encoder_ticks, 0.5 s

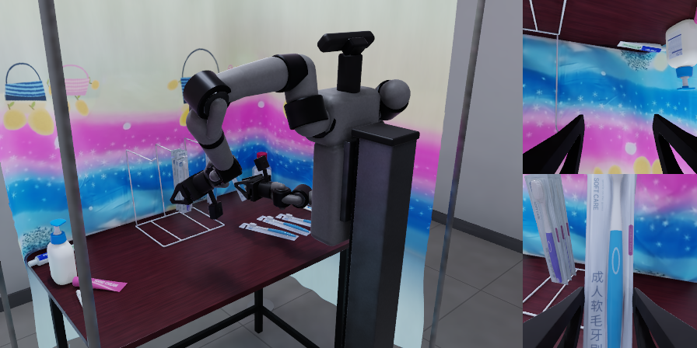R joints 35 15 -33 -125 -16 2 13, 412 21 198, 97 25 -3, 25 -97 1, 39. L joints -67 82 -112 -127 -97 33 -53, 353 298 242, 75 35 -57, -42 91 0, 55. Camera -844 991 811, 72 -61 -34, -65 -76 0
2445,2222,1668,623,1861,2071,2199,39,1291,2980,770,606,940,2423,1442,55

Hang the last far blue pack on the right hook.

2437,2211,1678,645,1866,2051,2196,35,1291,2980,770,606,940,2423,1442,56
